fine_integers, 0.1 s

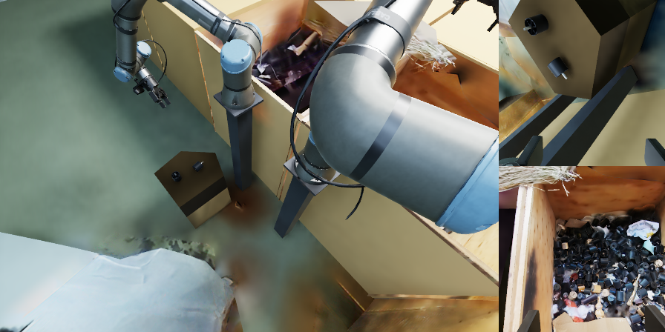R 374 -285 1351, 49 2 -87, 0 -100 -2, 88. L -216 629 702, 11 -69 -71, 52 65 -56, 88. Camera -449 -400 1674, 31 38 -87, 78 -63 0
37406,-28487,135089,-30199,72,-7815,8760,-21631,62921,70180,6595,25775,-10007,8760

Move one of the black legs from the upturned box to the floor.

37406,-28486,135090,-30199,72,-7815,8760,-28730,59484,59048,3000,26990,-11057,8760
